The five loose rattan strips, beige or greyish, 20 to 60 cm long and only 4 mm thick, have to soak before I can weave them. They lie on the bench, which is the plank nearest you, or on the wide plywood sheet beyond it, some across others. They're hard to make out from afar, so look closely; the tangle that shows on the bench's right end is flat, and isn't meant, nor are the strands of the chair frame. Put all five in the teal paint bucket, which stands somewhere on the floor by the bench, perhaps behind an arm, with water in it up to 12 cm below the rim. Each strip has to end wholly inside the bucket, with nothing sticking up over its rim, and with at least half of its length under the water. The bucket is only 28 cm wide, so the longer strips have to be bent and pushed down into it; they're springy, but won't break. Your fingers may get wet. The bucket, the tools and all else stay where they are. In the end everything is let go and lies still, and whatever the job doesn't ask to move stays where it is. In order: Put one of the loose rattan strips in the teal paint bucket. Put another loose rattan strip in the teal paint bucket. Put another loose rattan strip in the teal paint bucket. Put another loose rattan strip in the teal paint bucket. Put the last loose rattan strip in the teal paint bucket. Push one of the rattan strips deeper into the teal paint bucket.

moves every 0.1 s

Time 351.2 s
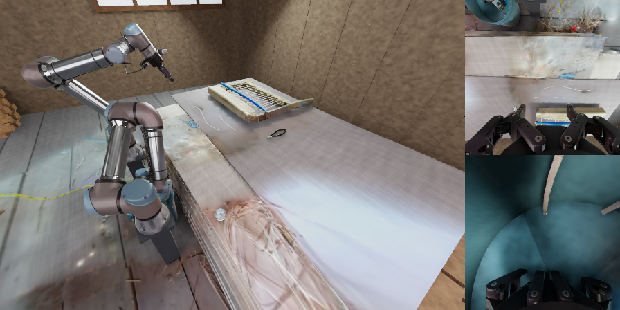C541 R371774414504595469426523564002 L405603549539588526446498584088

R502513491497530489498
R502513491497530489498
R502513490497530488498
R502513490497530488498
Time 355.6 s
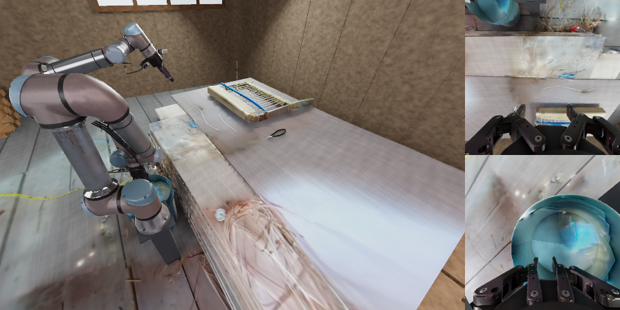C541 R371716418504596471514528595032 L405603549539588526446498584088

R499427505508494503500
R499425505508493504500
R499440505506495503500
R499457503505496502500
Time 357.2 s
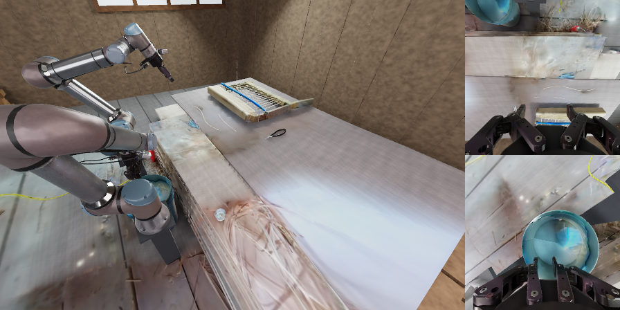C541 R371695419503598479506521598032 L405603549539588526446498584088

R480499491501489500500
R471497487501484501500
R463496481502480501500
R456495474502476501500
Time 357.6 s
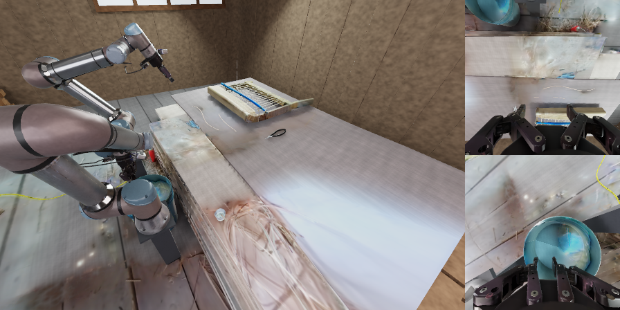C541 R364695416505598481495520598032 L405603549539588526446498584088

R449495467502472501500
R444494459503468501500
R440494450503465501500
R438493440503462502500
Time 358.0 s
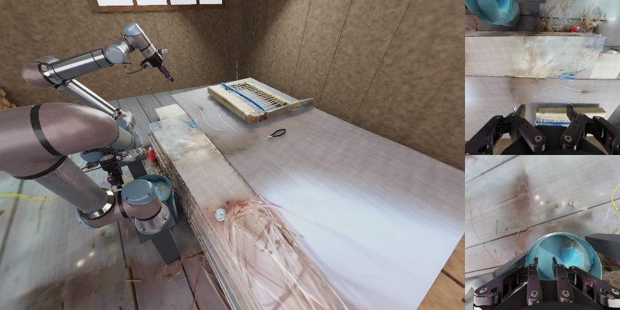C541 R351693407508598484470518594032 L405603549539588526446498584088

R439493430503460502500
R441493419503458503500
R445492410503456503500
R451492400503455503500
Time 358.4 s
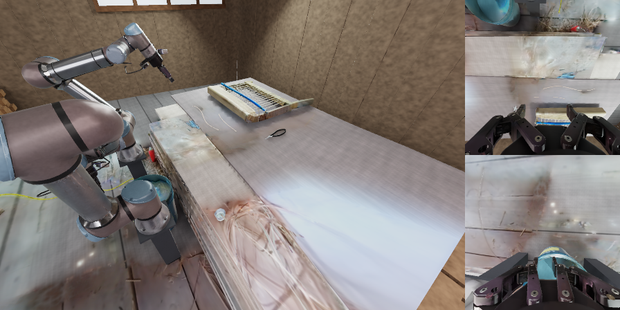C541 R337692389511599490440514579032 L405603549539588526446498584088

R458492393502454503500
R467492386502454504500
R477492382502454504500
R488492379501454504500
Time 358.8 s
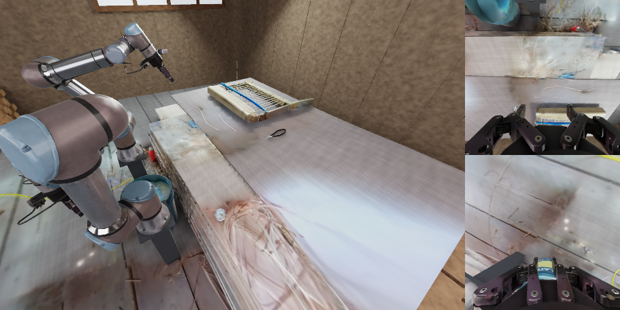C541 R327690363511599496414511551032 L405603549539588526446498584088

R499492379501455504500
R509492381500456504500
R519493385500458504500
R527493391500460503500
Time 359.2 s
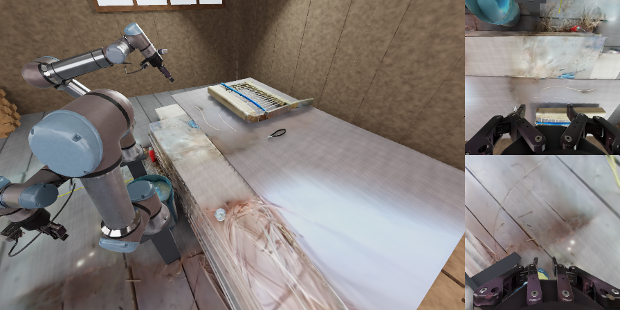C541 R328688334508600500402508517032 L405603549539588526446498584088

R533493398500463503500
R537494407499466503500
R539494418499469503500
R538495429499473502500
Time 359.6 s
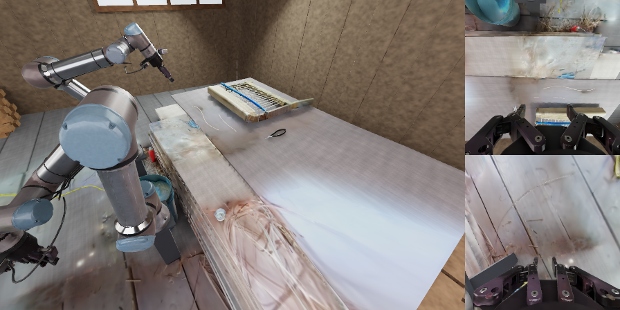C541 R336687311505600502401505488032 L405603549539588526446498584088

R535496442499477502500
R530497454500482501500
R522497468500487501500
R515498480500492501500
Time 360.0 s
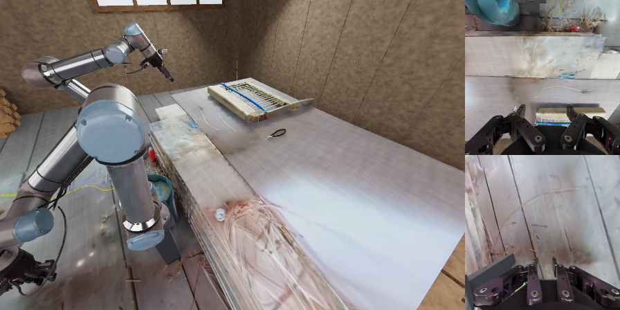C541 R343686299504600502404504472032 L405603549539588526446498584088

R508499489500495501500
R504499495
R502499498
hold
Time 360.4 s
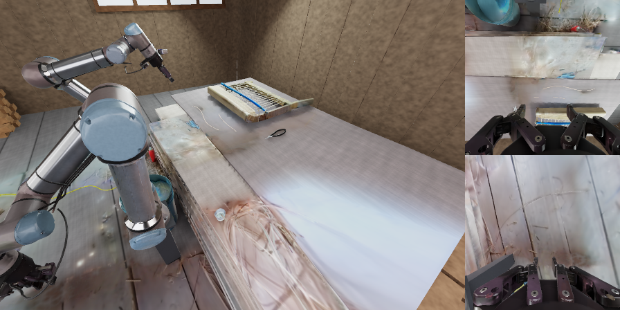C541 R345686297503600502405504469032 L405603549539588526446498584088

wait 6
L501500501
L503500502501502501500
L506501505501503502500
L511501509502506504500
L516501513503508505500
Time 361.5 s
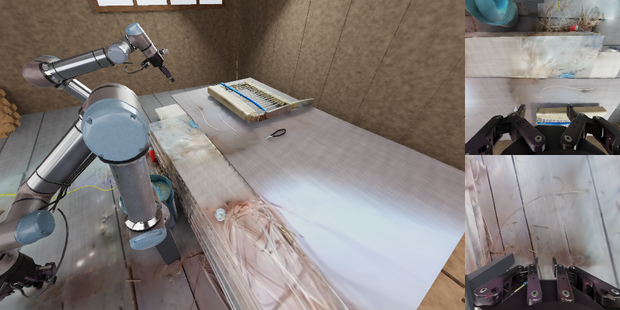C541 R345686297503600502405503468032 L406603550538589526448497586088

L521502517504511507500
L525504522505514508500
L529506527506517510500
L533510532506519511500
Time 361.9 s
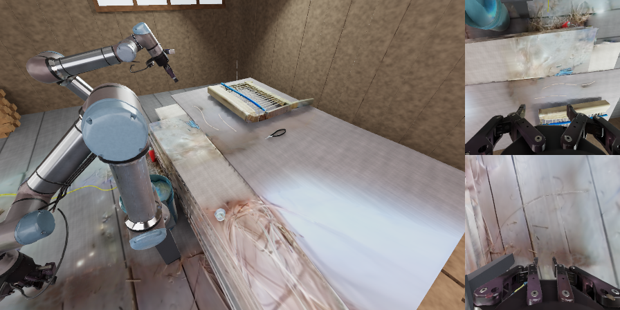C541 R345686297503600502405503468032 L412604554535590526458490590088

L537513537506521513500
L539517543506523514500
L542522548506525514500
L543528553506527515500
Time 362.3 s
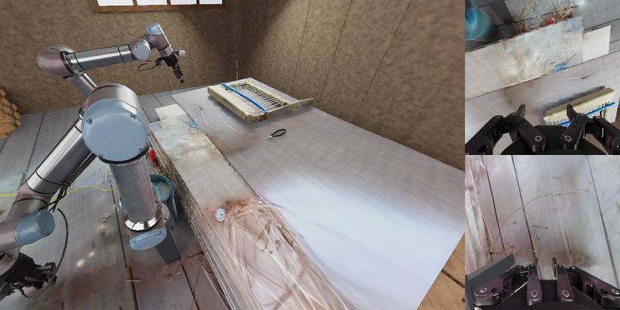C541 R345686297503600502405503468032 L421608564529592525478482596088

L543534558505529515500
L543540563505530516500
L541547568504531516500
L539553572503532516500
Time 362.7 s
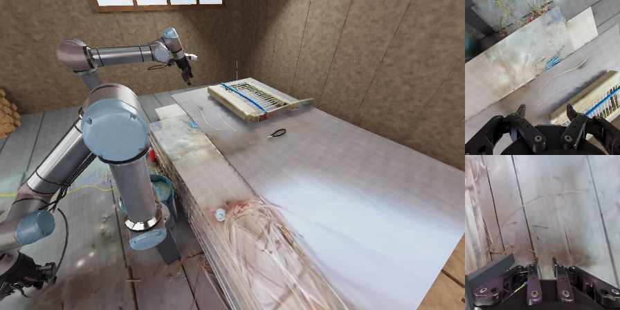C541 R345686297503600502405503468032 L431617578523595522504476597088

L536560576502533516500
L532567578501534515500
L528574580501534515500
L523580581500534514500
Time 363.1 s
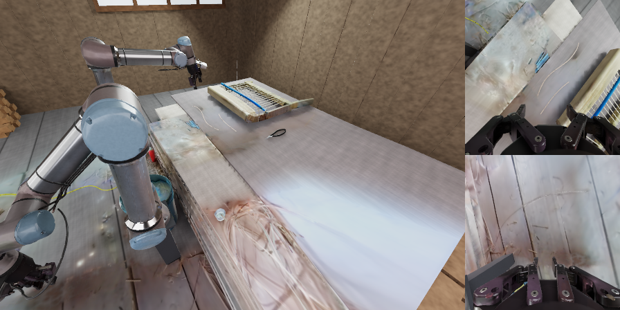C541 R345686297503600502405503468032 L439632596515597518534478591088

L517586582499534513500
L512590581498534512500
L506594579497534511500
L500596576497533511500
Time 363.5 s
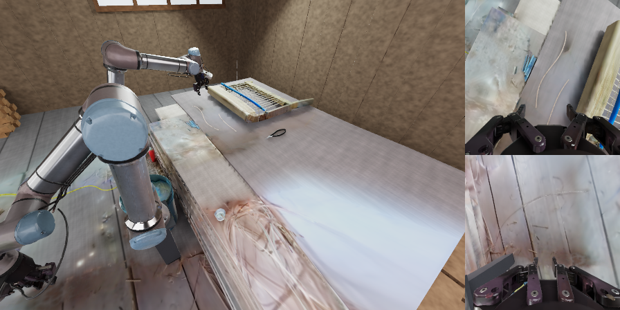C541 R345686297503600502405503468032 L443653616510599513560484578088

L495598573496532510500
L490599569496531509500
L486598564495530508500
L482596559495528506500
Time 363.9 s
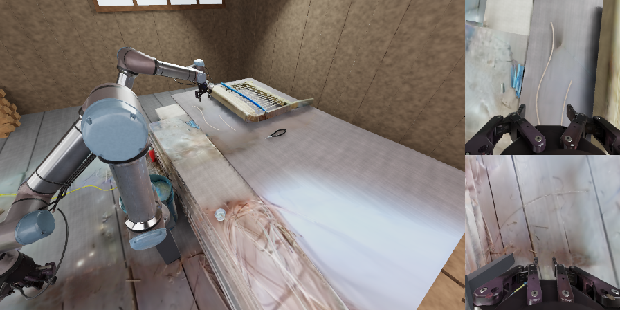C541 R345686297503600502405503468032 L441676632504600508580492560088

L480592553495527505500
L478587547495525504500
L478581541495522504500
L478573535496520503500
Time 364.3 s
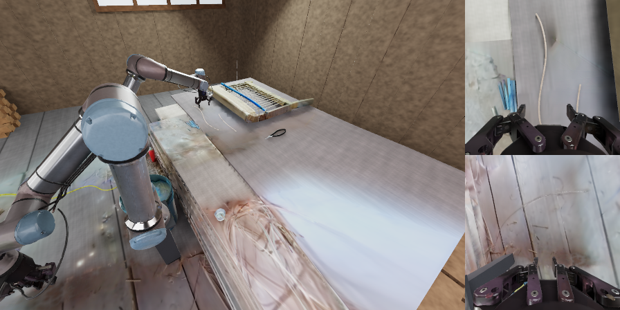C541 R345686297503600502405503468032 L436697644502600503591497542088

L480564529496517503500
L482554524497514502500
L485543518498511501500
L489532513498508501500
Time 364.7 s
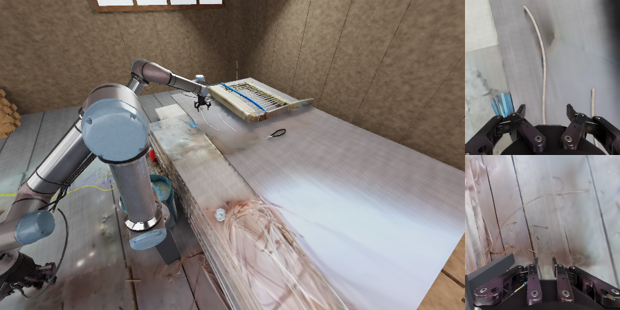C541 R345686297503600502405503468032 L432711650500600501595500530088

L492520508499505500500
L495512505499503500500
L498506503
L499503502
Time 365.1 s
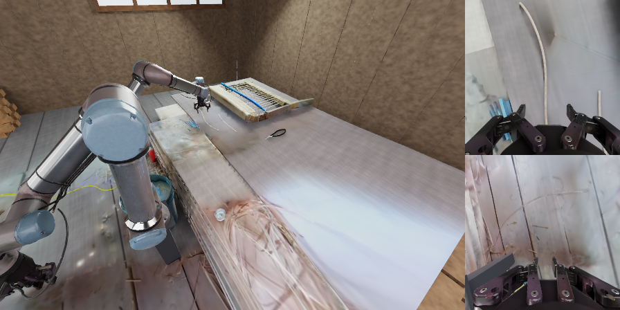C541 R345686297503600502405503468032 L431715652500600500596500527088

L500502501
hold
hold
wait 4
L500500500500500500460
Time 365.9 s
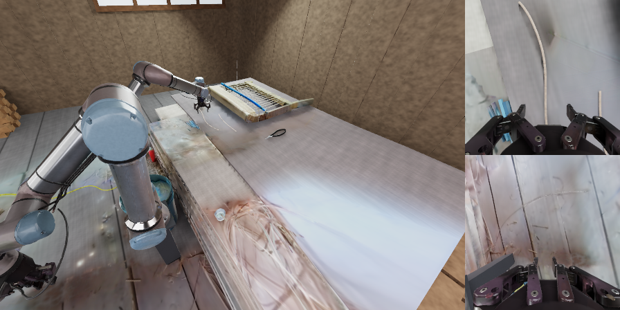C541 R345686297503600502405503468032 L431715652500600499596500527088

L499501501500500500460
L499502501500500500460
L499503502
L500504502500500500460
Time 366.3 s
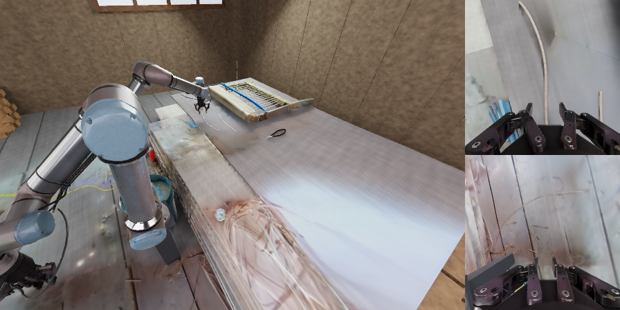C541 R345686297503600502405503468032 L430715652500600499596500527054

L500504502500500500460
L500504502500500500468
L500504502501500500468
L500504502501500500475
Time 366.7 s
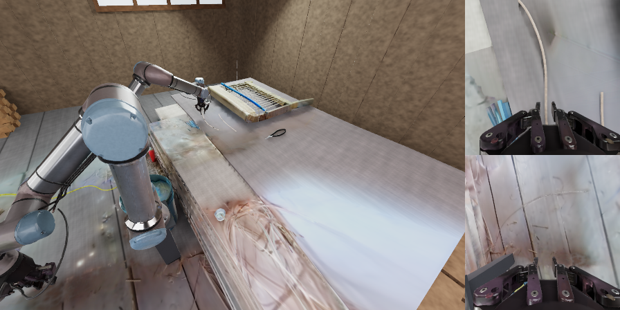C541 R345686297503600502405503468032 L430716652500600499596500527022

L500503502501499500488
L500504501
L500504501
L500505501
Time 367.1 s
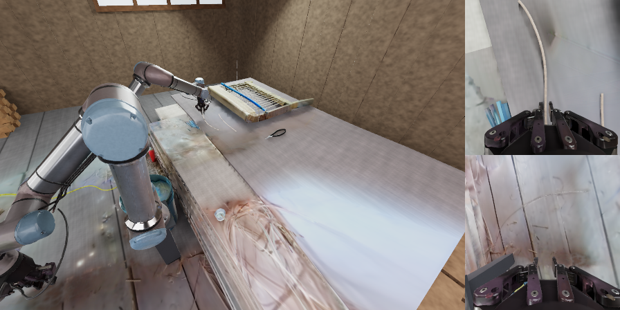C541 R345686297503600502405503468032 L430717653500600500596500528015

L499505501
L500504502
L500504502
L500504502
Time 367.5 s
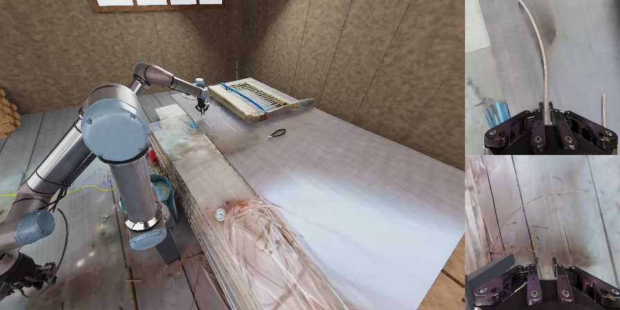C541 R345686297503600502405503468032 L430718653500600500596500528015

L500504502
L499504502
L499503503
L499503503
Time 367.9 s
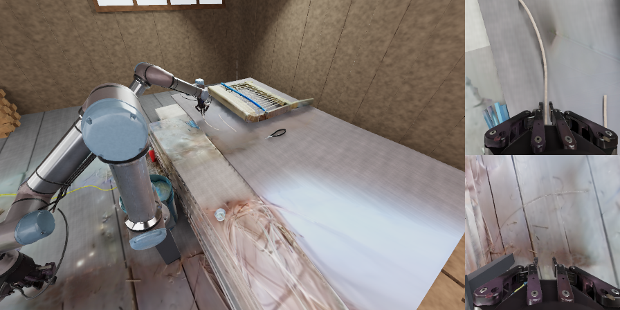C541 R345686297503600502405503468032 L430719653500600500596500528015

L500503503
L500504502
L500504502
L500504502
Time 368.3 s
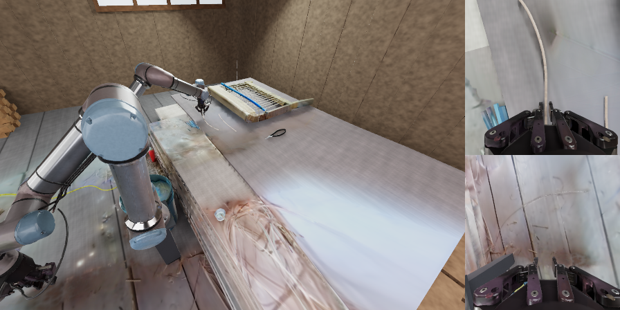C541 R345686297503600502405503468032 L430720654500600500596500528015

L500504502
L500504502
L500504502
L500504502500499500500
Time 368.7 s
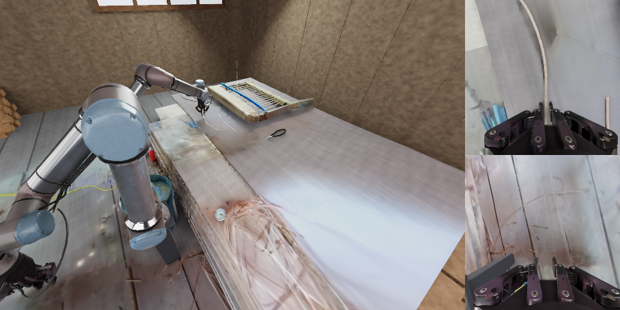C541 R345686297503600502405503468032 L430721654500600500596500528015

L500503502
L500503502
L500503502
L500503501
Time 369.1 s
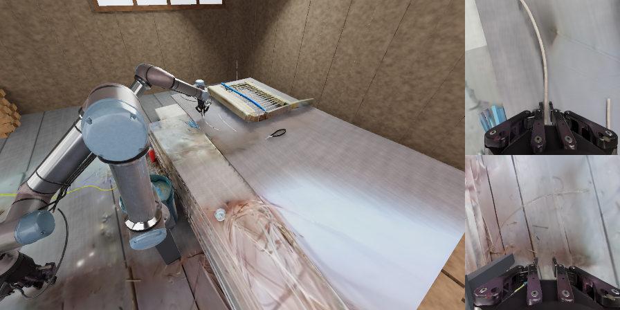C541 R345686297503600502405503468032 L430722654500600500596500529015

L500504501
L500504501
L500504501
L500504501
